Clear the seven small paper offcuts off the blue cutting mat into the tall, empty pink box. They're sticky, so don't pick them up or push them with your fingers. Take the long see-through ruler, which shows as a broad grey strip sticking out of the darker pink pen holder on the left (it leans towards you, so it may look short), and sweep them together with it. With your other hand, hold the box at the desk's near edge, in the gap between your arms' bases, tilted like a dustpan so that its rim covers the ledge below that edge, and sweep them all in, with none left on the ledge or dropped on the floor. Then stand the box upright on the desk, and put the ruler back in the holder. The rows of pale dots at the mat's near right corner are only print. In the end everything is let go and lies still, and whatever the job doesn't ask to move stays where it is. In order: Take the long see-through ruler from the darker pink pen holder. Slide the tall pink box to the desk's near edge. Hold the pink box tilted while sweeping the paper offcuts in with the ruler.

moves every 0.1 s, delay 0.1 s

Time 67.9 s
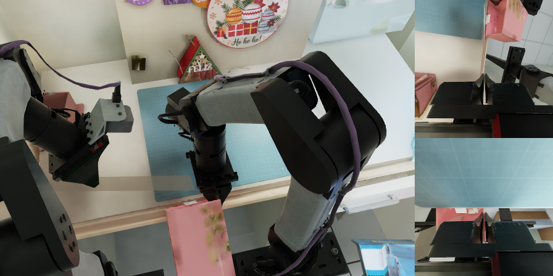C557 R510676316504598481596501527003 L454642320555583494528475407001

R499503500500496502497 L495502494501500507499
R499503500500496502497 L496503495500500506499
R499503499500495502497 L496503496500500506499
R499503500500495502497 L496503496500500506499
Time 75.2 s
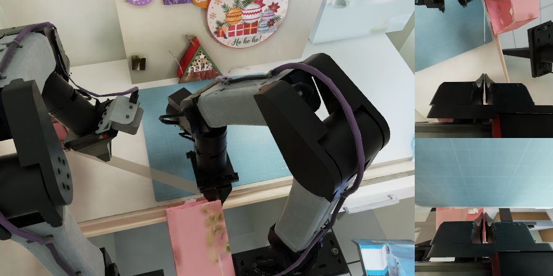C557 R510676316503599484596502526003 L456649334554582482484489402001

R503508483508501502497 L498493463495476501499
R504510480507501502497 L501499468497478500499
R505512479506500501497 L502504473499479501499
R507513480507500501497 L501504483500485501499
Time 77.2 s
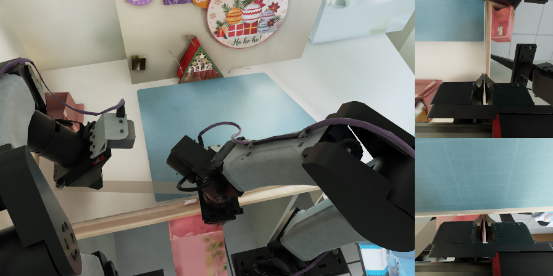C557 R511688313497598520598498522003 L455647320556583497517486402001

R500501493499495501498
R500500493498496501498
R501500493497496500498
R501500493497497500498
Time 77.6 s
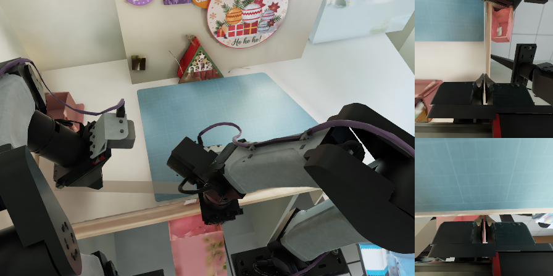C557 R510688313496597522597499523003 L455647320556583497517486402001

R501500493497497500498
R501500494497498500498
R502500494497499500498
R502500495
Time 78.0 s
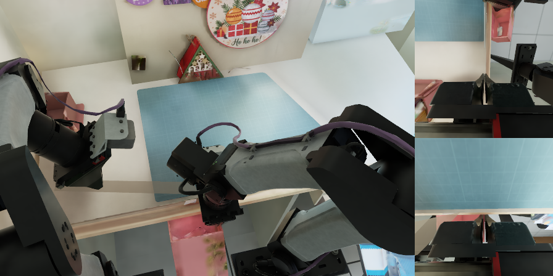C557 R510688313495597522597499525003 L455647320556583497517486402001

R502500495
R503501496
R503501497
R503501497
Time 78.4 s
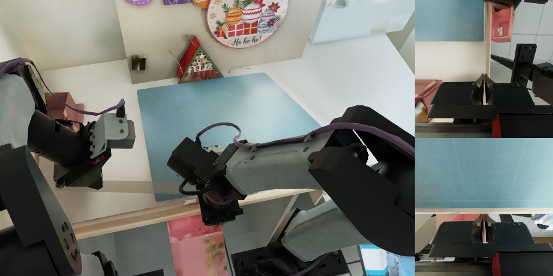C557 R510688313494597521597500526003 L455647320556583497517486402001

R503501497
R502501498 L501505499
R502501498 L503509498
R502501498 L504511499
R502501499 L503510501
R502501499 L502508503
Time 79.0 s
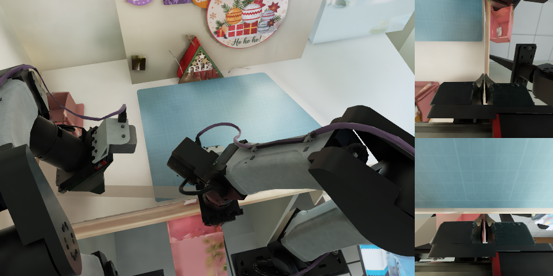C557 R510688313494598521597501526003 L456650319557582496517484403001

R502501499 L503508502
R502501499 L504508502
R502501499 L505507502
R502501499 L504505502
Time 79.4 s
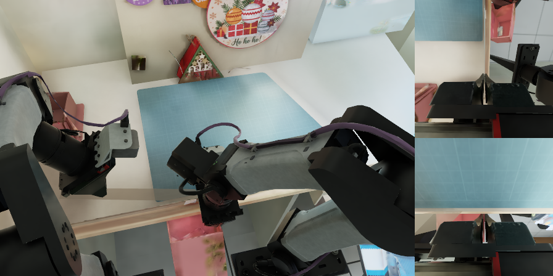C557 R510688313494598521597501526003 L456653319556582496517484403001

R502501499 L503502503
R502501499 L502500503
R502501498 L502500503
R501501498 L502500503
R502501499 L502500503
L502500503
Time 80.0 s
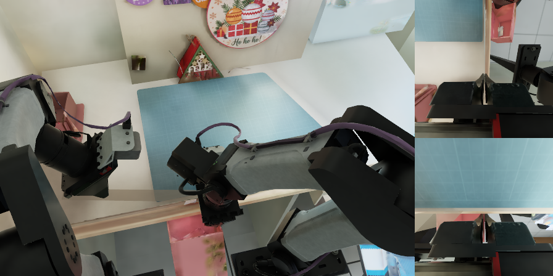C557 R510688312494598521597500526003 L457654319556583497517485403001

hold
hold
hold
hold
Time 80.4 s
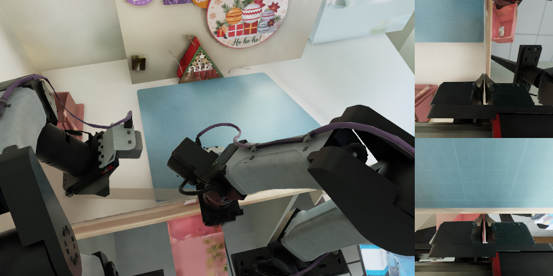C557 R510688312494598521597500526003 L457654320556583497517485403001

hold
R504500499 L500502499502500497499
R508499500498500500498 L501505499503499495499
R510498500 L501507499505499493499
R511497502498499500498 L500507500507500492499
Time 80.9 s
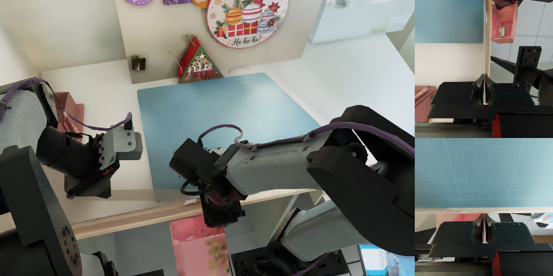C557 R512688312496598519597499525003 L457655319558581498518485403001

R509496503 L501507502508500491499
R509495504499497501497 L503507503508501491499
R509495505499497501498 L508508503509501490499
R509495505499497501498 L512509503508501489499
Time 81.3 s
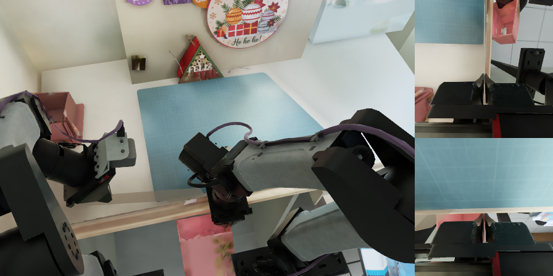C557 R516688312497599517597499524003 L457658318563577503519489402001

R506496504500497501498 L510507504506501491499
R503497502500497501498 L509506506506501492499
R500497501500497502498 L508505506505500493499
R500497502 L509507503504500493499
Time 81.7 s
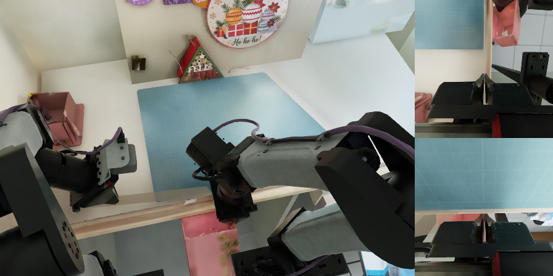C557 R518687313497599515597499525003 L460660318568573507517493402001

R499497502 L508506502503500493499
R499497502 L506507502503500494499
R499498501 L505508502502501495499
L504507502501501496499
